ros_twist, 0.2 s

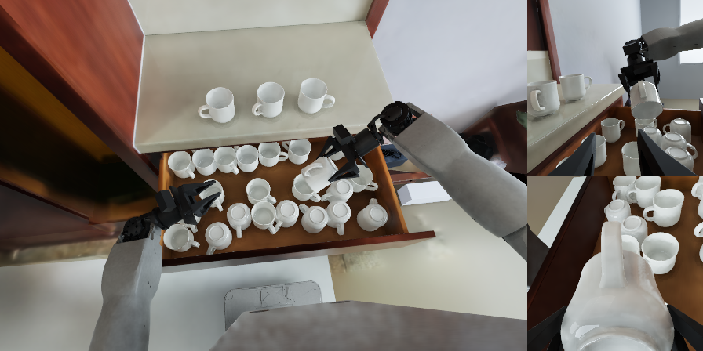R 455 -153 250, -30 78 -55, 95 21 -22, 73. L 409 151 287, 35 -91 22, -92 -38 -8, 32. Base. Head -6 66. Camera 166 53 897, 40 -4 -91, -10 -99 0

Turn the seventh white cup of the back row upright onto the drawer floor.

right_twist: {linear: {x: 0.010, y: -0.011, z: 0.062}, angular: {x: 0.51, y: 0.80, z: -0.75}}
right_gripper: {position: 0.033}
left_twist: {linear: {x: -0.012, y: -0.255, z: -0.036}, angular: {x: -0.13, y: -0.24, z: -0.56}}
left_gripper: {position: 0.034}
cmd_vel: {linear: {x: 0.000, y: 0.000}, angular: {z: 0.00}}
head: {pan: 0.00, tilt: 0.00}
